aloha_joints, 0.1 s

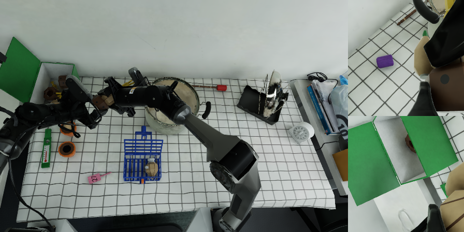R joints 39 112 -94 36 34 52, 391 93 223, 36 69 -63, -44 -47 -77, 46. L joints -8 84 -57 -59 37 83, 366 121 224, 52 -59 -61, -78 -62 -6, 58. Camera -1 12 864, 44 -19 -88, -10 -98 16
[-0.144, 1.458, -1.003, -1.028, 0.648, 1.442, 0.58, 0.688, 1.948, -1.647, 0.627, 0.593, 0.916, 0.46]

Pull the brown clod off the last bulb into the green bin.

[-0.127, 1.437, -0.970, -1.006, 0.655, 1.420, 0.18, 0.688, 1.948, -1.647, 0.626, 0.593, 0.916, 0.00]
